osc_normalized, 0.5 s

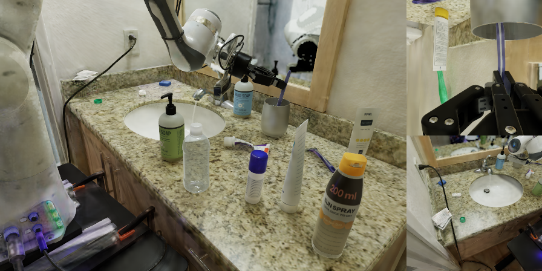R 652 -204 165, 38 -86 -34, 91 42 -4, 9. Camera -100 -578 400, 66 60 -45, 68 -73 1

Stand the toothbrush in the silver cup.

[-0.001, 0.002, -0.057, 0.000, 0.000, 0.000, 1.00]
